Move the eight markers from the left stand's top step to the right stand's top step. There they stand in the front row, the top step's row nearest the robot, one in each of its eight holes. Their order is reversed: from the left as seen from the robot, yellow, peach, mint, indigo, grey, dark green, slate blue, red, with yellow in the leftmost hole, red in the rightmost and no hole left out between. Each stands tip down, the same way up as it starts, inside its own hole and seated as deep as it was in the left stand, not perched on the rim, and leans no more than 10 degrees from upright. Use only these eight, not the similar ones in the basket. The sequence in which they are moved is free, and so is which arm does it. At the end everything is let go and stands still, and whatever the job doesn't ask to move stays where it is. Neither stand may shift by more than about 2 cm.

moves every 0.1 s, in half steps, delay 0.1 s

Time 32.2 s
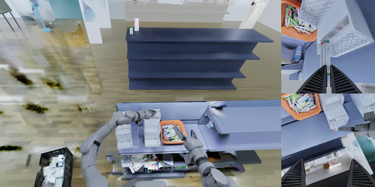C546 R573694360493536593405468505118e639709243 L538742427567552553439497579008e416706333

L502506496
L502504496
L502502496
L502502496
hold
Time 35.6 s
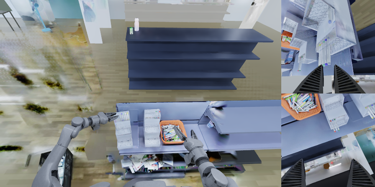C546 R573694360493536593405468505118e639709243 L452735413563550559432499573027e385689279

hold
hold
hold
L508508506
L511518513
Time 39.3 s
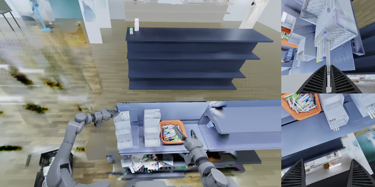C546 R573694360493536593405468505118e639709243 L456730418563551559432500573009e386705289

L510452468
L524480465
L536500468
L567504485
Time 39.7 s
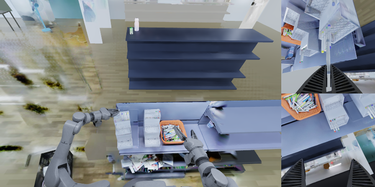C546 R573694360493536593405468505118e639709243 L459722413563550560432499573009e386703289

L592504502498504500500
L626492512500508500500e522506575
L639480519504508498500e530500586
L641472523506508498500
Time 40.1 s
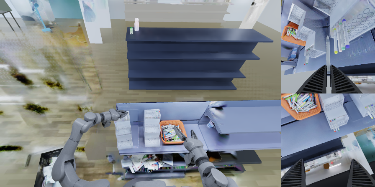C546 R573694360493536593405468505118e639709243 L478726414564552557433501574009e390707299

L647476519504510498500
L653480515502512498500
L651482517502510498500e562486589
L643484519502508496500e560476577
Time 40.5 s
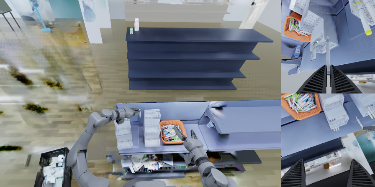C546 R573694360493536593405468505118e639709243 L505726418566552554437500578009e400709317

L627474530506504496500
L605482531
L589488530e548472544
L555490529e525464525
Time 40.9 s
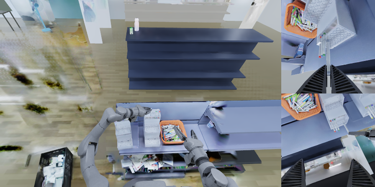C546 R573694360493536593405468505118e639709243 L528727423568552552440499580009e411706329

L533480522
L515482513
L510486504
L504488502
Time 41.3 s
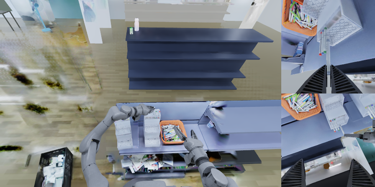C546 R573694360493536593405468505118e639709243 L533726426568551552440499580009e415702333

L504490502
L504490502
L504490502
L502492502
L502496502
hold
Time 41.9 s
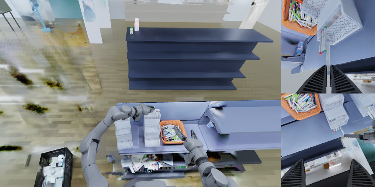C546 R573694360493536593405468505118e639709243 L534726426569550552440499580009e415702333

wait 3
L500506500500500502500
L504512500500500504500
L502524500
L500534498498500504500e494486498
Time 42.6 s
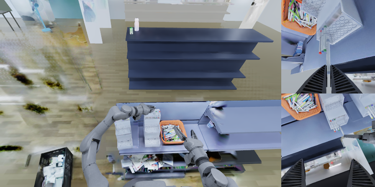C546 R573694360493536593405468505118e639709243 L534726427568551553439498580009e415702333

L502544496e490490494
L500536500
L500542498
L500552494
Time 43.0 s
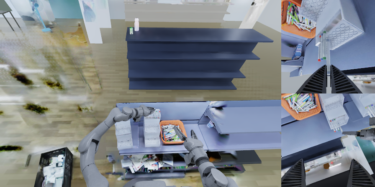C546 R573694360493536593405468505118e639709243 L534732427567552553439498579008e414701332

L500546494
L500540494
L500530494
L502522494
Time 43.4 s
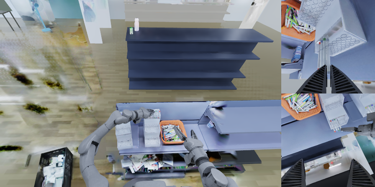C546 R573694360493536593405468505118e639709243 L534740427567552553439498579009e413705331

L502512494
L502508494
L502508494
L502508494
L502506494
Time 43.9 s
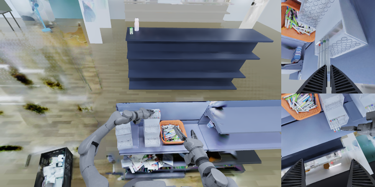C546 R573694360493536593405468505118e639709243 L534742427567552553439498579009e413706331

L502504496
L500504496
hold
hold
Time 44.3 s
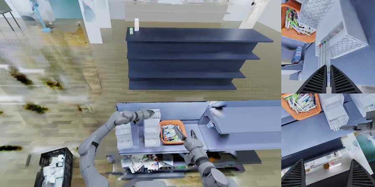C546 R573694360493536593405468505118e639709243 L534742427567552553439498579008e413706331

hold
hold
L500500500500500500521
L500500500500500500521
L490492492500500500514
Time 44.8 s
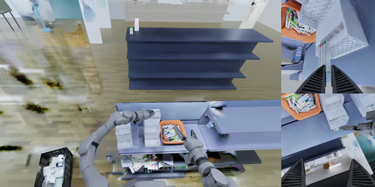C546 R573694360493536593405468505118e639709243 L534742427567552553439498579020e413706330

L481484485
L453474474
L430470467
L395480471
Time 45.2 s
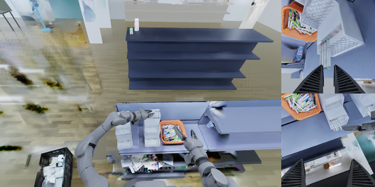C546 R573694360493536593405468505118e639709243 L529738423568551553440498580027e408705326

L371492478500496500500
L351494485500490500500
L345494485500488500500
L343498482498490498500
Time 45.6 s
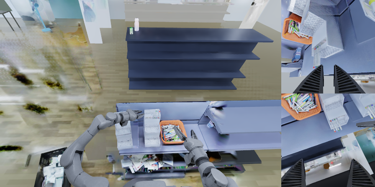C546 R573694360493536593405468505118e639709243 L504734418567551555437498578027e394700310

L343502484498490498500
L342506490500490500500e471476398
L346508495500490500500e482478411
L374532492494494500500
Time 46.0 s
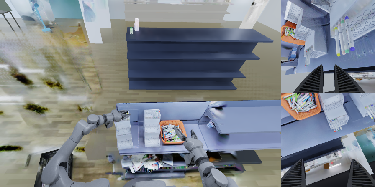C546 R573694360493536593405468505118e639709243 L475731415565549558434498575027e386693290

L394526497
L426506502
L450500504e499510484
L476498503e498518494
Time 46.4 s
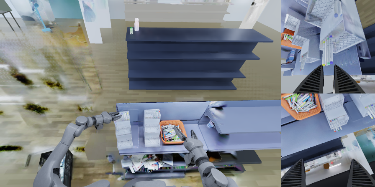C546 R573694360493536593405468505118e639709243 L458733414564550559433499574027e385689282

L492524498
L496512500
L494502502
L494502502
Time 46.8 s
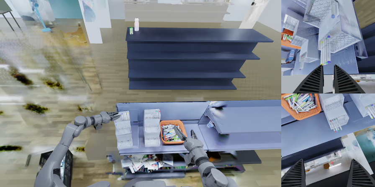C546 R573694360493536593405468505118e639709243 L456734414564550558433500574027e385692281

L494502502
L496502502
hold
hold
hold
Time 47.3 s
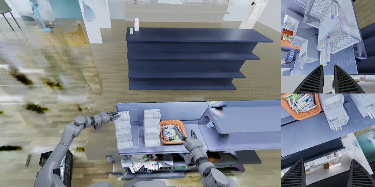C546 R573694360493536593405468505118e639709243 L456735414564550559432500574027e385692282

hold
L506508506
L511518513
L519526519
L525530523e503560526
L523526519e505562524
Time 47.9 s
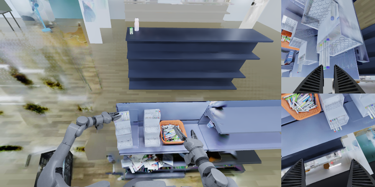C546 R573694360493536593405468505118e639709243 L458739417563551559432499573027e385696284

L527530511
L518520505
L510508506
L504502506502498500488e504524504
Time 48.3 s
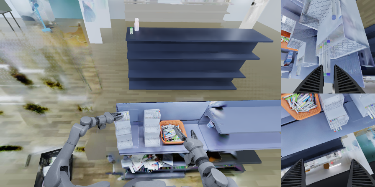C546 R573694360493536593405468505118e639709243 L461743419564550558432500574027e386704288

L502500502502498500488e504526502
L506506496498500500485
L506506496498502500493
L506498498
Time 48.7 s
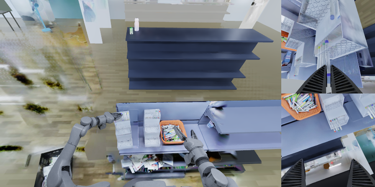C546 R573694360493536593405468505118e639709243 L461744420563550559431500573009e386707289

hold
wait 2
L502486500
L502474500
L500462500
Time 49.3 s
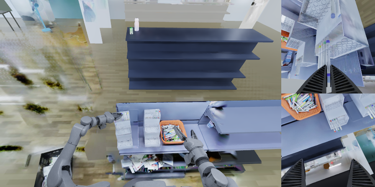C546 R573694360493536593405468505118e639709243 L461742420563550559432499573008e386706289

L500456498
L500450498e502500510
L502450498e503500514
L502440498
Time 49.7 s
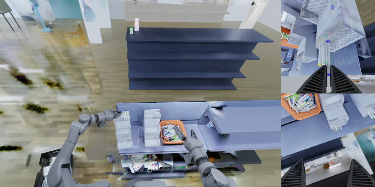C546 R573694360493536593405468505118e639709243 L461734420563550559432499573008e387705291

L500428496
L505444478
L510464462
L526492463
